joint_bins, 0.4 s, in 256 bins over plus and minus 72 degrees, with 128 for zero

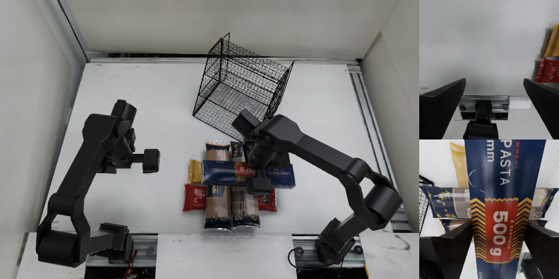R joints 44 92 75 -66 -8 134, 204 -73 128, -2 17 -99, -100 -1 1, 59. L joints -10 74 65 -80 0 -9, 198 272 155, 1 0 -100, -1 -100 0, 86. Camera -154 43 959, 49 0 -87, -1 -100 0

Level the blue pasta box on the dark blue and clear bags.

142 150 153 114 140 141 107 128 128 128 128 128 128 254
